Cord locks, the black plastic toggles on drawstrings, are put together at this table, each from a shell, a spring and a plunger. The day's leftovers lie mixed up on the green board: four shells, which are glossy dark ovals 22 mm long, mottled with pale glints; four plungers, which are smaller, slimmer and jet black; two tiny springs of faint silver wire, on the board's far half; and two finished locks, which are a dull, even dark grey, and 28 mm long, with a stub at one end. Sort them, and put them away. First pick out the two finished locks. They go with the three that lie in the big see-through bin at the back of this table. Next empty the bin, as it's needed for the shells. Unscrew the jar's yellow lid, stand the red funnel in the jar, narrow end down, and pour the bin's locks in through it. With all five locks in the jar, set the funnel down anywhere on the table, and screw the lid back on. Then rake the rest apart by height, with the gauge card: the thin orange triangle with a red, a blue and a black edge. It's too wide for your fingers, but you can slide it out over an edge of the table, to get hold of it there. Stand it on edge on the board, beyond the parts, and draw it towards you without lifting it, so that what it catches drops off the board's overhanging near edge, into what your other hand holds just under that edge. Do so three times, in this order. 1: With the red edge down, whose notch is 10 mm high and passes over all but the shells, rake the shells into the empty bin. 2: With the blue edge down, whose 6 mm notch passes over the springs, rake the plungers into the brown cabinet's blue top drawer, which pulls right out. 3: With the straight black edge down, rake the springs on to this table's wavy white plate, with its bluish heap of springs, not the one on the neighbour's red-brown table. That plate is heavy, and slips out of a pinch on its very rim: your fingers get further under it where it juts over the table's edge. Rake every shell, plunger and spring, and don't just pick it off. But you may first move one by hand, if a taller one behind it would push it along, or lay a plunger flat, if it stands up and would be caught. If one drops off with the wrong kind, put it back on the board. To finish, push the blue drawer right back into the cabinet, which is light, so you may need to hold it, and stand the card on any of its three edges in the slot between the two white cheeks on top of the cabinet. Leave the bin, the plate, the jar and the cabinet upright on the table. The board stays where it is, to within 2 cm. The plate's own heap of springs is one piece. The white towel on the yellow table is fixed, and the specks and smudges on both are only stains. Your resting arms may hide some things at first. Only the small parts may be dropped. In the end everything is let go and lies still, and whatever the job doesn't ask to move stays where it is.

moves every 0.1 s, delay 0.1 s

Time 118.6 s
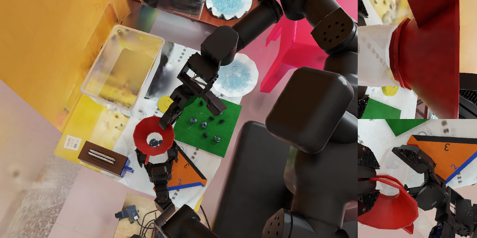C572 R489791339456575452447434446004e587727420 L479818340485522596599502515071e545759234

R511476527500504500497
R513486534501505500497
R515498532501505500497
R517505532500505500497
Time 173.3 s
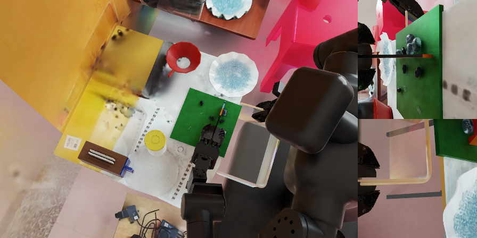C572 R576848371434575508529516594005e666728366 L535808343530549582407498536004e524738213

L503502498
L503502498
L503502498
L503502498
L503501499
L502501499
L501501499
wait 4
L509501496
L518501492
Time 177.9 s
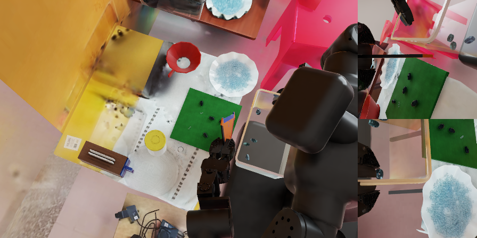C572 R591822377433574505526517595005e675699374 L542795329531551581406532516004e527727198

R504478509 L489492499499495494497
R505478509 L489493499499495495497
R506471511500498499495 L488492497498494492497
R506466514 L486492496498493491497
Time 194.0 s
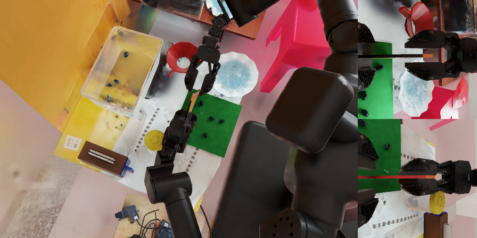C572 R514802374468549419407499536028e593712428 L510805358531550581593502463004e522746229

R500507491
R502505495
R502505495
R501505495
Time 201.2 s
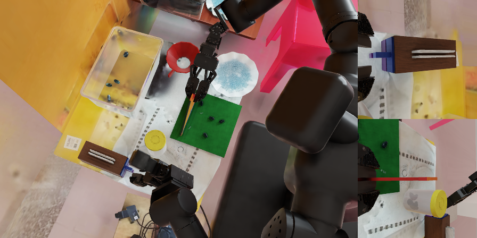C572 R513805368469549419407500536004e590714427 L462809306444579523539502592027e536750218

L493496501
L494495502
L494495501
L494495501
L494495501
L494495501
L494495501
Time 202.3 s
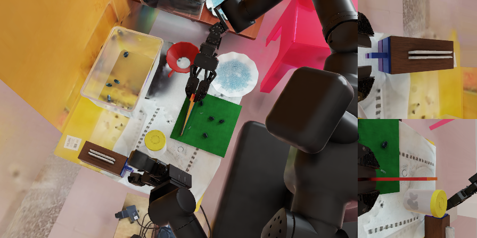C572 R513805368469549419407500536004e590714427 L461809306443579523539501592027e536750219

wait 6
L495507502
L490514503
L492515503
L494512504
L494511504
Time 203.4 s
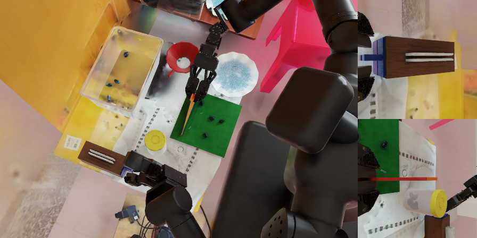C572 R513805368469549419407500536004e590714427 L457813307443579523538501592027e535751221

L494511504
L497507502499500500495
L500502502500500500495
L501500501500500500494
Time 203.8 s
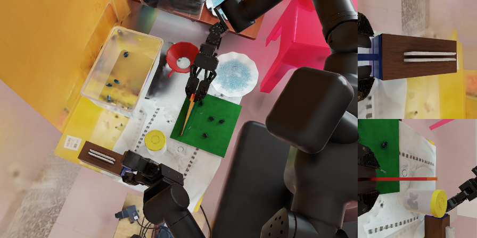C572 R513805368469549419407500536004e590714427 L455816308443579523538501592025e534751223

L501501501500500500494
L501501501500500499494
L501501500500501499494
L501500500500501500494
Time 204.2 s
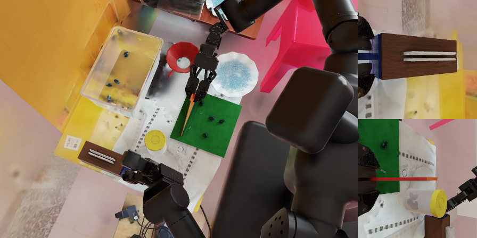C572 R513805368469549419407500536004e590714427 L455817308443579523538501592018e534751223

L501500500499500500494
L501500500499500500494
L501500501500500500495
L502500501500500500495
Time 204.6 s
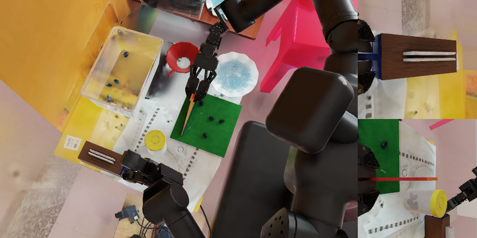C572 R513805368469549419407500536004e590714427 L455816308443579523538501592011e534751223

L502500500500500500495
L501500500500500500495
L501500501500500500495
L514500496500500500507
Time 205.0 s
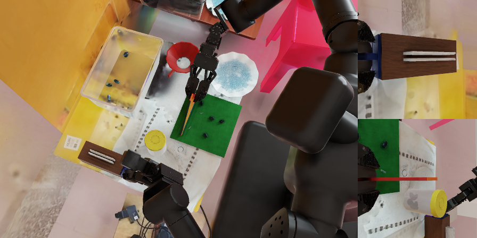C572 R513805368469549419407500536004e590714427 L455816308443579523538501592010e534751222

L526500490
L533502487
L533501487
L533501487
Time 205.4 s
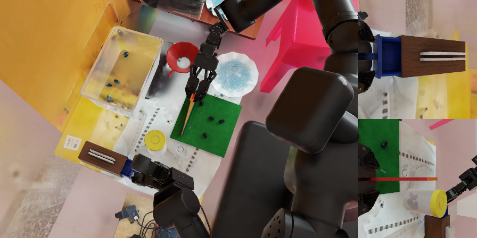C572 R513805368469549419407500536004e590714427 L464816304443579523538501593010e539751217

L533501487
L530501488
L526501490
L521501492e517499490
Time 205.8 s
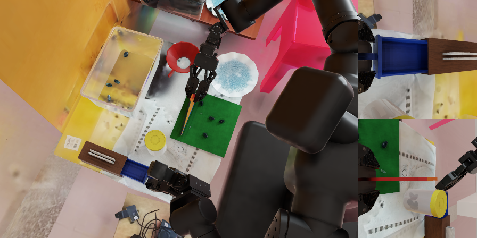C572 R513805368469549419407500536004e590714427 L476816300443579523538501593010e546750210

L512501495e512501495
L510500496
L511500496
L511500496
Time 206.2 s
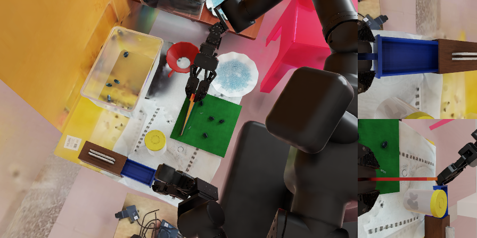C572 R513805368469549419407500536004e590714427 L481817298443579523538501592010e551749207

L509500497
L508500497
L508499497
L509499497
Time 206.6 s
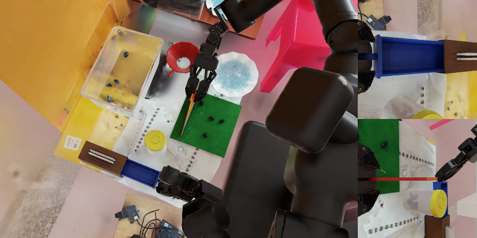C572 R513805368469549419407500536004e590714427 L484817296443579523538501593010e553749205

L507499498
L504500499
L502500500
hold
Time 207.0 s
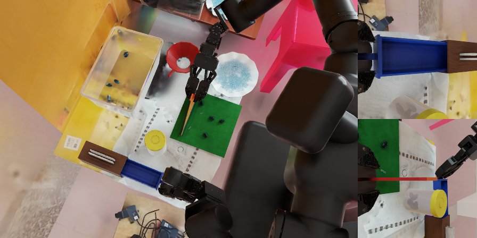C572 R513805368469549419407500536004e590714427 L486817296443579523538501593010e554748204

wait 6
L500499500500500500490
hold
hold
hold
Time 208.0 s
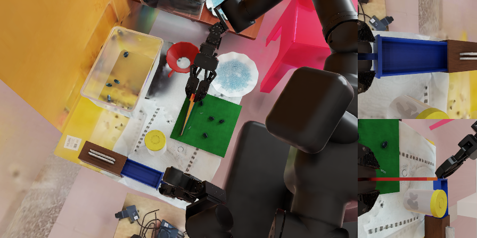C572 R513805368469549419407500536004e590714427 L486817296443579523538501592010e554748204

hold
L505500498
L509501496
L511501495
L512501495
L513501495
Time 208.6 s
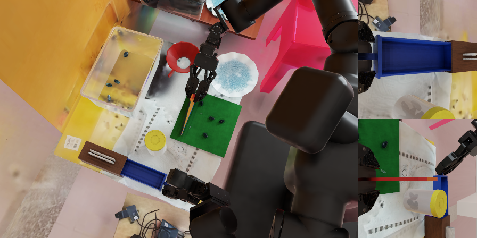C572 R513805368469549419407500536004e590714427 L490817294443579523538501592010e556747202

L512501495
L512501495
L511501496
L510501496
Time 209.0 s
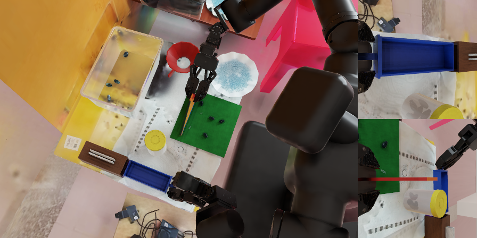C572 R513805368469549419407500536004e590714427 L494817292443579523538501592010e558745200

L509501497
L508501497
L508501497
L507501497
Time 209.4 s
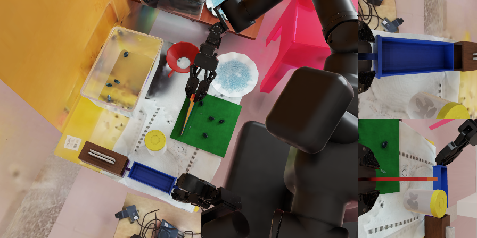C572 R513805368469549419407500536004e590714427 L498817291443579523538501592010e560744198

L506500498
L503500499
hold
hold
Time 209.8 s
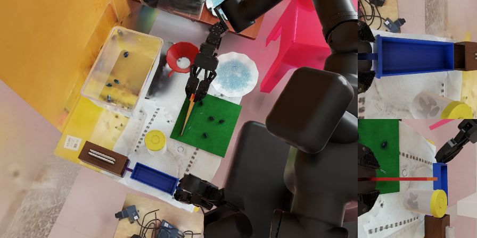C572 R513805368469549419407500536004e590714427 L499817291443579523538501592010e560742196

hold
L513498493500508500491
L527496486500515500491
L522498488499511500491
L523498491500512500491
L529495492501516500491
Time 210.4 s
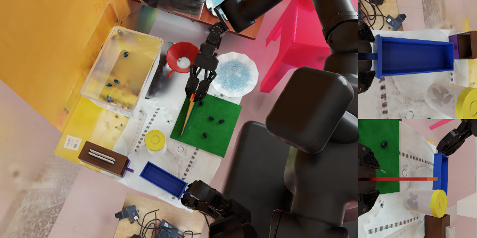C572 R513805368469549419407500536004e590714427 L507815287447579532552501585010e559733189

L533498493499518500491
L532499500499519500491
L528499507500519500491
L526501511500518500491
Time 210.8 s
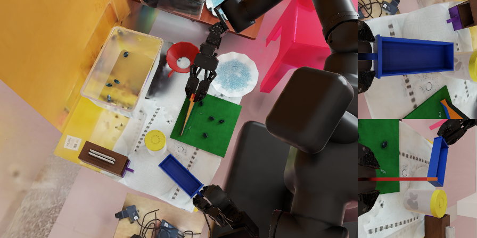C572 R513805368469549419407500536004e590714427 L519814287456578545573501569010e555723183

L524501516500518500491
L523500519500518500491
L522499520500518500491
L523500520500518500491
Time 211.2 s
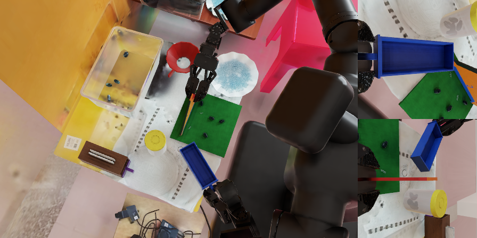C572 R513805368469549419407500536004e590714427 L530815293470579554588502547010e553723183

L522500520500518500491
L522499521501518500491
L522499521501518500491
L523500520500518500491
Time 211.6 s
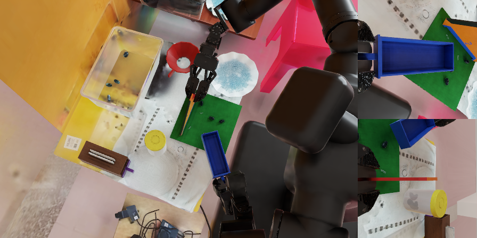C572 R513805368469549419407500536004e590714427 L540815301486579560598501521010e552727186

L522499521500518500491
L522499522501518500491
L522500521501518500491
L523501520500518500491
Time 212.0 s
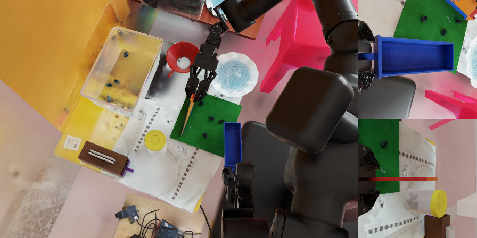C572 R513805368469549419407500536004e590714427 L550815310502579562600501495010e549734192

L518514517500516500491
L514526516501514500491
L509524508500509500491e499513514
L504525504499503500491e504510509
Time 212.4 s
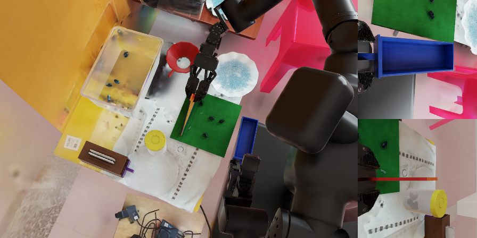C572 R513805368469549419407500536004e590714427 L557821316516578560596501473010e545740199

L500528502
L499528500
L500523500
L501515501
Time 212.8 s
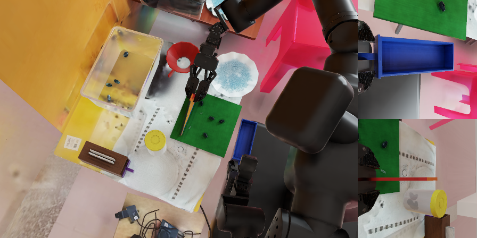C572 R513805368469549419407500536004e590714427 L557831317516579560596501472010e546744202

L496508502
L493505504
L490504504
L491503504
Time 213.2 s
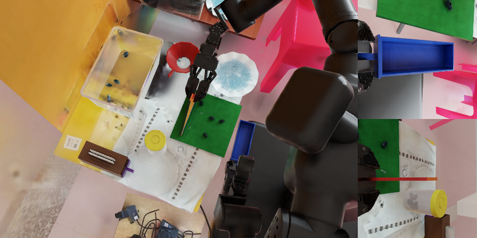C572 R513805368469549419407500536004e590714427 L556835317517579559596501472010e546745203

L492503504
L493503504
L493502504
L493502504
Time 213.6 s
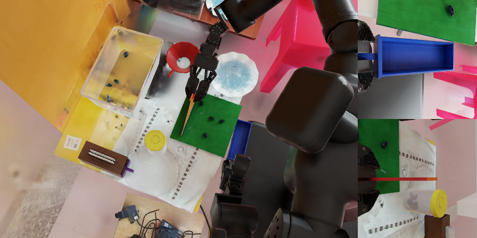C572 R513805368469549419407500536004e590714427 L553836319516579559596501472010e545746205

L496501502
L498500501
hold
hold
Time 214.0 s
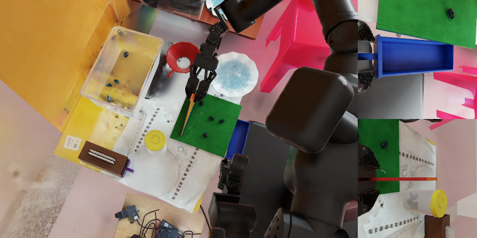C572 R513805368469549419407500536004e591714427 L552837319516579559596501472010e545746205

R509500497 L497500502
R517501493 L495500503
R522501489 L496500503
R523500485
R523500483
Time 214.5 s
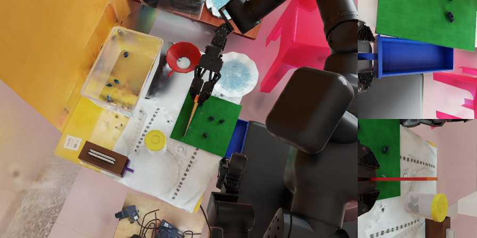C572 R518805367467550420407499537004e594712428 L550836320516579559596501472010e544746206

R522500483
R522500483
R522500483
R522500483
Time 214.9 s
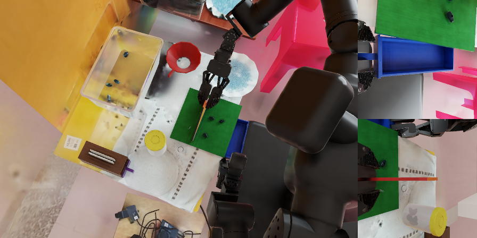C572 R525806362468550420407499537004e598711429 L550837320517579559596501472010e544746206

R522500483
R520500484
R518500486
R515500488
